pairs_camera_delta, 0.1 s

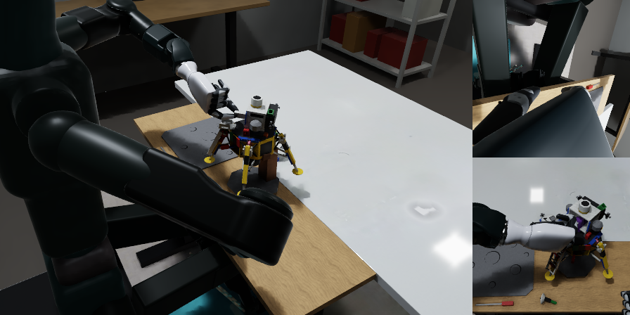R -108 126 965, -43 26 87, -49 -87 2, 29, tips -29 57 214, -22 101 208, -28 67 143, -46 80 131, -69 90 130. L 2 -113 1034, 82 55 16, -23 56 -79, 11, tips 9 78 217, 3 111 213, 16 74 153, 34 84 140, 58 94 142. Camera 747, -1 -81 -58

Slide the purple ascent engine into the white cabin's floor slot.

R: rotation rx=-0.1 ry=+0.0 rz=+0.0 grip=+5 thumb thumb_x=+0 thumb_y=+0 thumb_z=+0 index index_x=+0 index_y=+0 index_z=+0 middle middle_x=+0 middle_y=+0 middle_z=+0 | L: position x=+7 y=+2 z=-1 rotation rx=-0.3 ry=+0.1 rz=+0.0 grip=-11
